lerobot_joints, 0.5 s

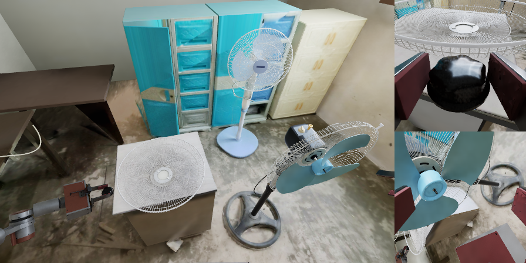R joints 62 -28 -56 -97 94 57 29, 387 -642 312, 67 30 -69, -44 -59 -68, 84. L joints -92 -52 126 -54 29 -55 -45, 495 431 74, 48 -82 -31, -86 -51 1, 48. Torso joints 72. Base. Camera 62 3 886, 71 0 -70, -1 -100 0
{"right_j1.pos": 61.8, "right_j2.pos": -27.7, "right_j3.pos": -55.5, "right_j4.pos": -97.0, "right_j5.pos": 94.2, "right_j6.pos": 57.4, "right_j7.pos": 28.9, "right_grip.pos": 100, "left_j1.pos": -92.1, "left_j2.pos": -51.6, "left_j3.pos": 126.3, "left_j4.pos": -54.2, "left_j5.pos": 29.4, "left_j6.pos": -55.3, "left_j7.pos": -45.3, "left_grip.pos": 57, "t1.pos": 71.5, "forward.pos": 0.0, "left.pos": 0.0, "turn_left.pos": 0.0}

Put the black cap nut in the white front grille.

{"right_j1.pos": 61.8, "right_j2.pos": -27.7, "right_j3.pos": -55.5, "right_j4.pos": -97.0, "right_j5.pos": 94.2, "right_j6.pos": 57.4, "right_j7.pos": 28.9, "right_grip.pos": 100, "left_j1.pos": -90.2, "left_j2.pos": -44.6, "left_j3.pos": 127.8, "left_j4.pos": -67.1, "left_j5.pos": 31.6, "left_j6.pos": -45.5, "left_j7.pos": -52.8, "left_grip.pos": 7, "t1.pos": 71.5, "forward.pos": 0.0, "left.pos": 0.0, "turn_left.pos": 0.0}
